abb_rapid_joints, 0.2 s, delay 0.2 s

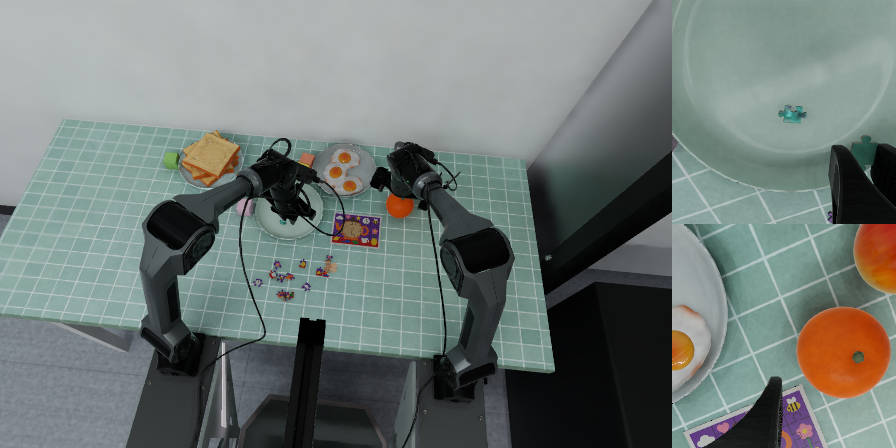R joints 24 112 -87 -13 60 53, 404 -168 101, 23 -10 -97, -40 -92 0, 99. L joints -30 111 -81 -2 62 -7, 332 106 68, 2 -1 -100, -37 -93 0, 16. Camera -153 -37 979, 46 3 -89, 9 -100 2
T_ROB_R: MoveAbsJ [24.2,112.5,-86.8,-13.4,60.5,53.1], vmax, fine, tool0;
T_ROB_R: g_MoveTo 98.9;
T_ROB_L: MoveAbsJ [-30.1,111.1,-80.5,-1.6,61.8,-7.4], vmax, fine, tool0;
T_ROB_L: g_MoveTo 16.1;

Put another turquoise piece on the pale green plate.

T_ROB_R: g_MoveTo 99.8;
T_ROB_L: MoveAbsJ [-28.9,117.9,-79.5,-1.8,55.1,-1.1], vmax, fine, tool0;
T_ROB_L: g_MoveTo 14.1;
